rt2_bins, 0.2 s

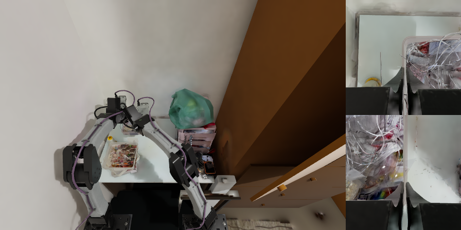R 443 86 184, 74 0 -67, 2 -100 3, 3. L 514 225 179, 77 2 -63, 3 -100 0, 3. Camera -99 -61 866, 69 -1 -73, 0 -100 2

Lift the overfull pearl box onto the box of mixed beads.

0 128 128 129 128 128 128 255 128 128 128 128 128 128 255
